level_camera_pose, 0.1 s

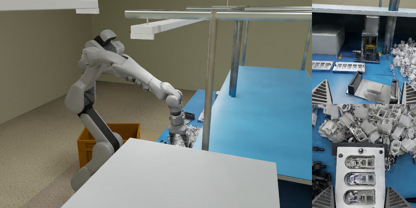R 141 792 1445, 13 97 21, 92 -3 -39, 83. L 57 649 2027, 87 36 -33, -34 -2 -94, 119. Camera 848, 0 34 94, 100 0 0
R535698611513597521592497461083 L514662757587536467466498406119

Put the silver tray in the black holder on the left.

R536696611513597521592496461062
